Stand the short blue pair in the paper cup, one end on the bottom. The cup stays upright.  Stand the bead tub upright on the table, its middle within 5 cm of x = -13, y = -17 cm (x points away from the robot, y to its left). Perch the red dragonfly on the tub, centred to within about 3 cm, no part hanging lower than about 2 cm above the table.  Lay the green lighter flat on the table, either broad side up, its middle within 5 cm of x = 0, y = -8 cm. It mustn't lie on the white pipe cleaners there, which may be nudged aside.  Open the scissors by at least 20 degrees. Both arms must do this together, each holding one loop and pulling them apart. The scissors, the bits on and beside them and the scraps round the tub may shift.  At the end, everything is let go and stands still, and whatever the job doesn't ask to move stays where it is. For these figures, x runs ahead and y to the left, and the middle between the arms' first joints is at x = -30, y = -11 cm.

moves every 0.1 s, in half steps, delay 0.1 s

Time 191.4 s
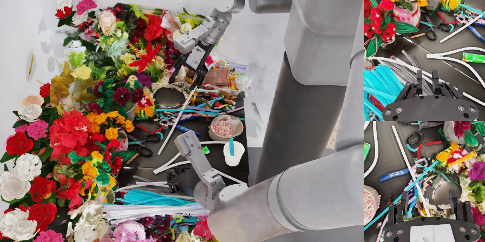C546 R497688475453585477430479568062e607632502 L493694397451550572583500556015e550592319

R455484523502508502500
R455486525502508500500
R446486530501512496500
R431478538502514500500
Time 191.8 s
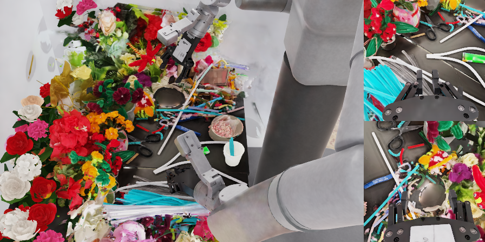C546 R487685480453586482435480573062e597634503 L493694397451550572583500556015e550592319

R455486523502506502500
R457494524502506500500
R450500529502506498500
R444496534502506500500
